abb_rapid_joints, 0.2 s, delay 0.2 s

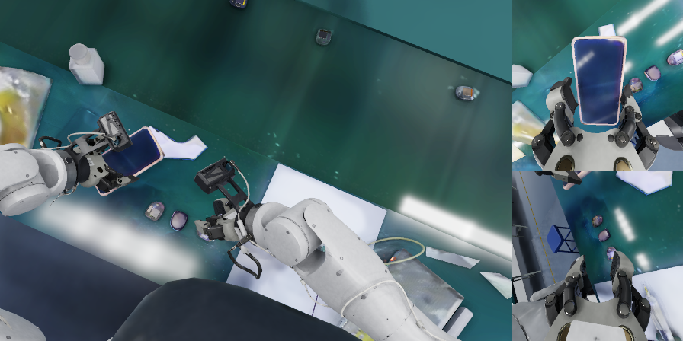R joints -41 -74 16 -91 -17 5 53, 280 156 122, -11 69 -71, 77 -39 -50, 47. L joints 78 2 -36 -112 28 0 -5, 319 369 105, 52 -29 -80, -57 -82 -7, 82. Camera 194 15 1047, 22 10 -97, 41 -91 0
T_ROB_R: MoveAbsJ [-41.2,-73.6,15.7,-91.3,-17.4,5.5,53.4], vmax, fine, tool0;
T_ROB_R: g_MoveTo 46.5;
T_ROB_L: MoveAbsJ [78.4,2.0,-35.8,-112.4,28.3,-0.1,-4.6], vmax, fine, tool0;
T_ROB_L: g_MoveTo 81.6;

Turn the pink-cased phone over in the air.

T_ROB_R: MoveAbsJ [-54.9,-64.8,27.0,-98.5,-6.0,5.6,39.5], vmax, fine, tool0;
T_ROB_R: g_MoveTo 46.8;
T_ROB_L: MoveAbsJ [76.2,0.0,-38.8,-111.9,51.1,-15.0,1.4], vmax, fine, tool0;
T_ROB_L: g_MoveTo 41.3;
